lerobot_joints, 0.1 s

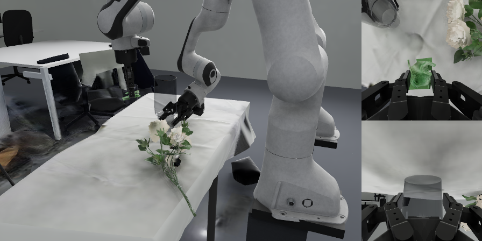R joints 0 36 -9 -131 100 117 -29, 511 -162 37, 36 80 -49, -91 41 0, 66. L joints -4 22 -18 -108 4 126 77, 572 22 206, -7 -5 -100, -58 82 0, 33. Camera -31 1012 526, 36 -87 -35, -92 -38 1
{"right_j1.pos": 0.0, "right_j2.pos": 36.0, "right_j3.pos": -9.1, "right_j4.pos": -131.3, "right_j5.pos": 100.3, "right_j6.pos": 116.9, "right_j7.pos": -29.0, "right_grip.pos": 77, "left_j1.pos": -4.0, "left_j2.pos": 22.4, "left_j3.pos": -18.0, "left_j4.pos": -108.0, "left_j5.pos": 3.5, "left_j6.pos": 126.5, "left_j7.pos": 76.7, "left_grip.pos": 39}

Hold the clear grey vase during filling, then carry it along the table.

{"right_j1.pos": 0.8, "right_j2.pos": 34.6, "right_j3.pos": -9.2, "right_j4.pos": -132.0, "right_j5.pos": 99.8, "right_j6.pos": 118.7, "right_j7.pos": -27.1, "right_grip.pos": 30, "left_j1.pos": -4.1, "left_j2.pos": 23.2, "left_j3.pos": -18.0, "left_j4.pos": -106.7, "left_j5.pos": 3.2, "left_j6.pos": 125.8, "left_j7.pos": 76.5, "left_grip.pos": 0}
